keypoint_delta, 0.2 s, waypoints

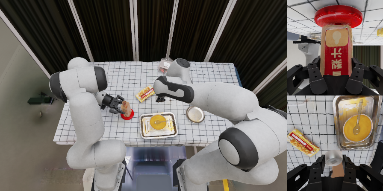R 91 893 534, -28 96 1, -4 0 -100, 35. L -125 1028 525, 90 27 -33, 34 2 94, 55. Camera 1120, 0 85 52, 100 0 0

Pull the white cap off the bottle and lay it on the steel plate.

R548518488490498463494499532 L500509503512497525489501470
